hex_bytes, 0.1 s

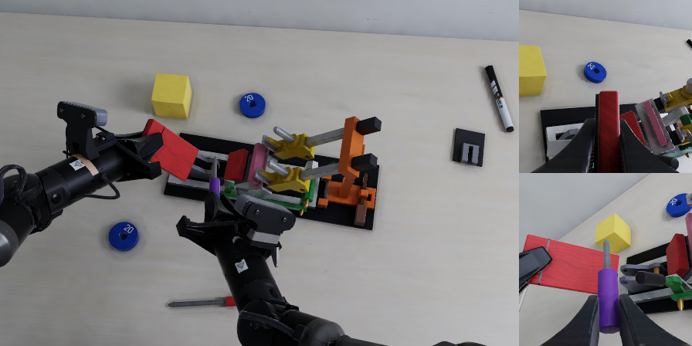R -61 776 297, -34 38 86, 76 65 1, 14. L -165 763 392, 59 48 65, 80 -42 -42, 14. Camera 951, 0 91 41, 100 0 0

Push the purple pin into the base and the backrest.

77B7FB8097F57E17E6FFF8087C981F803800795FFF
